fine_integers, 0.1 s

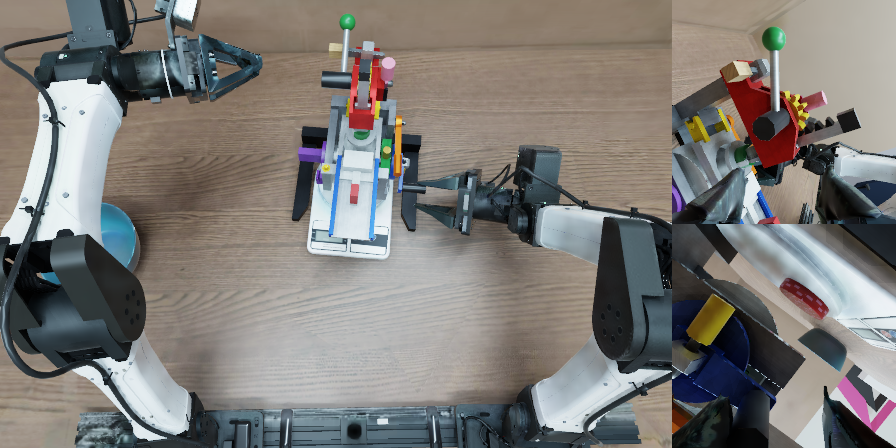R 373 -124 100, 33 90 -29, -79 9 -61, 38. L 468 133 322, 23 -96 -17, -46 -26 85, 34. Camera 65 26 792, 35 0 -94, -3 -100 -1
37330,-12359,9992,-15347,10845,3700,3823,46786,13326,32183,17549,-2641,5560,3393

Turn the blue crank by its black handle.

37095,-14807,12480,-15657,9593,2822,3878,46774,13313,32206,17521,-2661,5563,3481
